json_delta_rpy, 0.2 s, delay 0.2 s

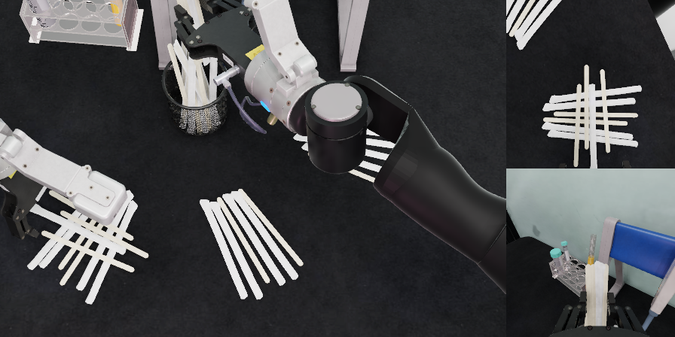R 625 64 232, 75 60 -28, 61 -79 -3, 26. L 430 253 65, -5 -11 -99, -90 43 0, 71. Camera 164 -1 855, 38 -1 -93, 2 -100 2

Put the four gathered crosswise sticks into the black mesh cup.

{"right": {"position": {"x": 0.3, "y": 0.3, "z": 0.2}, "rotation": {"roll": 1.8, "pitch": 0.3, "yaw": -1.9}, "grip": 0.28}}
